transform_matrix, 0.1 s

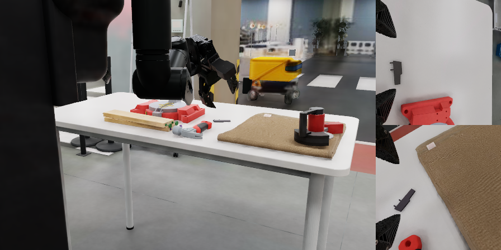R 478 -209 85, 55 -12 -82, -68 50 -53, 83. L 393 293 121, 57 1 -82, 2 -100 -1, 83. Camera -664 -673 349, 85 46 -27, 47 -88 0
right matrix: -0.480 -0.681 0.553 0.478 -0.856 0.502 -0.124 -0.209 -0.193 -0.533 -0.824 0.085; gripper: 0.083
left matrix: 0.820 0.015 0.573 0.393 0.009 -1.000 0.014 0.293 0.573 -0.007 -0.820 0.121; gripper: 0.083

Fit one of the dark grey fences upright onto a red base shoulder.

right matrix: -0.567 -0.647 0.509 0.486 -0.776 0.627 -0.067 -0.208 -0.276 -0.433 -0.858 0.079; gripper: 0.082
left matrix: 0.820 0.012 0.572 0.393 0.007 -1.000 0.011 0.293 0.572 -0.005 -0.820 0.121
